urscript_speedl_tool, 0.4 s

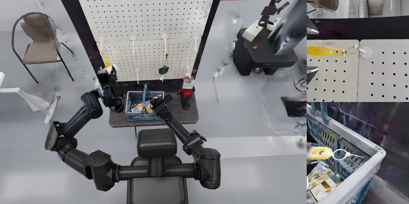R -39 1285 676, -33 64 69, 51 73 -44, 22. L -274 792 620, -21 9 97, 98 0 21, 53. Camera 1400, -2 89 46, 100 2 0

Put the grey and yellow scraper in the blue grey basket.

speedl(in_tool([-0.002, -0.001, 0.000, 0.00, 0.00, 0.00]), a=5) # right
rq_move(255) # right
speedl(in_tool([0.000, 0.000, 0.000, 0.00, 0.00, 0.00]), a=5) # left
rq_move(126) # left
